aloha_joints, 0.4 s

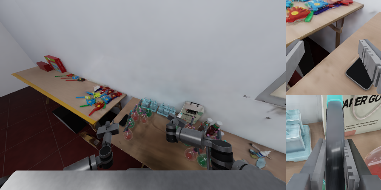R joints 137 -100 -2 33 1 -76 -63, 570 -344 181, 62 -54 -57, -65 -76 1, 12. L joints -85 -96 146 -76 78 70 -95, 507 278 218, 90 24 -37, 26 -96 0, 47. Torso joints 85. Base. Camera 77 0 895, 75 0 -66, 0 -100 0
[-1.486, -1.667, 2.553, -1.333, 1.364, 1.220, -1.660, 0.60, 2.390, -1.739, -0.039, 0.581, 0.024, -1.319, -1.092, 0.16, 0.085, 0.000, 0.000, 0.000]

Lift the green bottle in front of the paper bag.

[-1.486, -1.667, 2.553, -1.333, 1.364, 1.220, -1.660, 0.59, 2.390, -1.731, -0.037, 0.602, 0.023, -1.320, -1.092, 0.00, 0.085, 0.000, 0.000, -0.001]
